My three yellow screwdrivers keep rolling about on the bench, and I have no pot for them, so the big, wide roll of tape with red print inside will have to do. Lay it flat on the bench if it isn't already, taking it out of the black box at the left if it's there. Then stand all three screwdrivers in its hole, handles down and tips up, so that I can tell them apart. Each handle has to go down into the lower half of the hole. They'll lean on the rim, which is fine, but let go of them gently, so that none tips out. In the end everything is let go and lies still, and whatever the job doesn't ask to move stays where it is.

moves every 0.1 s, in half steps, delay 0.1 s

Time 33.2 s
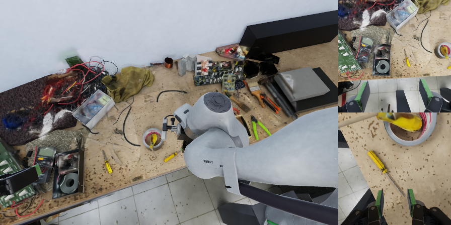C563 R513675300480598497498502600045e586532244 L413599261487588545596499529087e474553124

R502502501503454521500
R507508504500446525500
R508512500497442526500
R505512497494448521500
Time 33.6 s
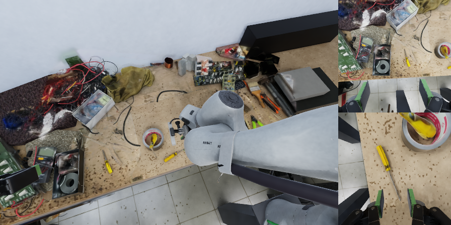C563 R515676299470595490471501596045e587532245 L413599261487588545596499529087e474553124

R497530497493454519500
R483550495493458517500
R466564495494470513500
R459576499496482507500
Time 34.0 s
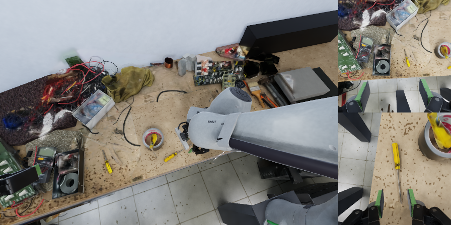C563 R517679297464591480450499587045e586534248 L413599261487588545596499529087e474553124

R456574503498492501500
R457568505
R462556509
R465548513
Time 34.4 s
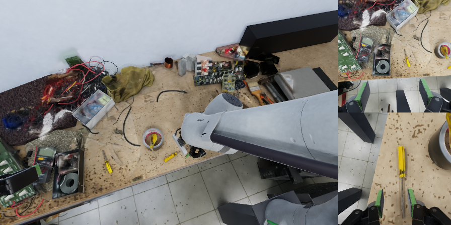C563 R513688294465591476447501585045e579537252 L413599261487588545596499529087e474553124

R473536517
R478526521
R482520522
R482516520
